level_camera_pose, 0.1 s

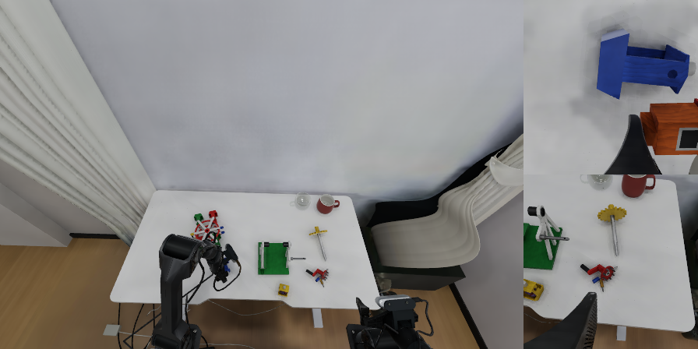R 366 757 154, -5 66 75, 100 -2 9, 100. L -167 1042 322, 1 100 -2, 56 -2 -83, 52. Camera 1103, 2 75 66, 100 -2 0
R591689289495566575600498509100 L458761331501600498556498417052

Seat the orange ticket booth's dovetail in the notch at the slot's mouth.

R591689289495566575600498508100 L459758331501600498557498418012
